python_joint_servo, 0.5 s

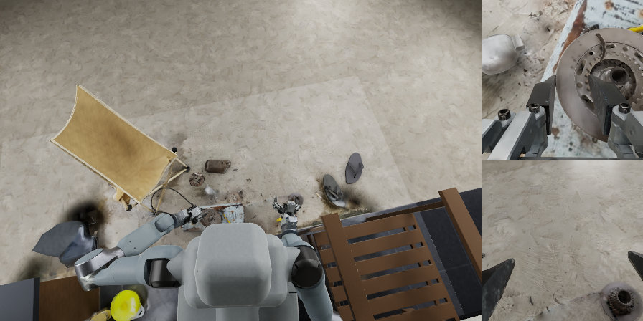R joints -115 70 26 122 22 -6 18, 302 -266 271, 84 -8 -53, -12 -99 -3, 101. L joints 72 -26 19 -99 -22 3 16, 245 182 135, 27 -58 -77, -90 -44 1, 30. Camera 65 -17 1612, 31 -1 -95, -3 -100 0
right.servo_j([-1.999, 1.221, 0.454, 2.125, 0.377, -0.109, 0.321])
right.gripper.move(0.101)
left.servo_j([1.264, -0.450, 0.323, -1.730, -0.389, 0.055, 0.278])
left.gripper.move(0.030)

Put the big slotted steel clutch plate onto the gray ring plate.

left.servo_j([1.257, -0.525, 0.347, -1.673, -0.341, 0.046, 0.264])
left.gripper.move(0.013)
